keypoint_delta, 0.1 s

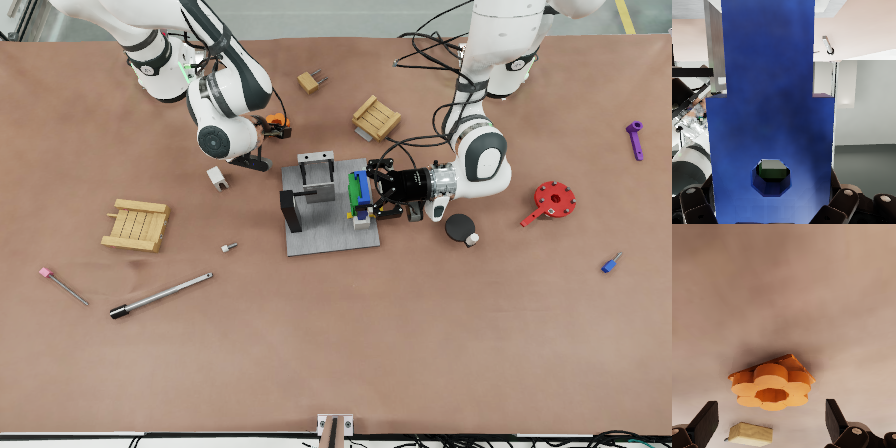R -209 888 639, 16 76 64, -97 -1 25, 88. L 26 746 353, -99 -1 -11, 11 0 -99, 80. Camera 932, -2 94 34, 100 2 0

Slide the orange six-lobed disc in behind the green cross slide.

R502509510508501495500504501 L500500500496500540505500459
